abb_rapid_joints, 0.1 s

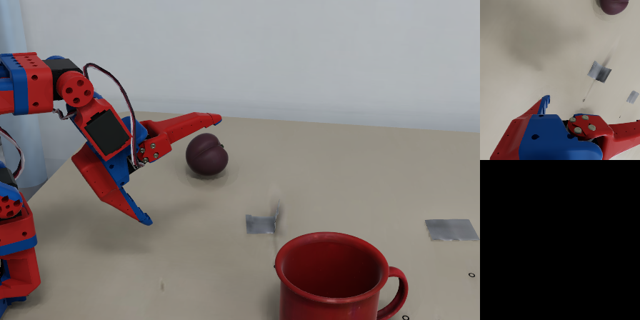R joints -33 -52 58 58 1, 141 90 67, 35 23 -91, 77 48 42, 105. Camera 244 -393 359, -5 89 -45, 100 6 0
MoveAbsJ [-33.3,-51.6,58.2,57.6,1.3], vmax, fine, tool0;
g_MoveTo 105.0;

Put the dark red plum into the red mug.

MoveAbsJ [-40.4,-36.6,47.9,54.9,3.9], vmax, fine, tool0;
g_MoveTo 100.1;
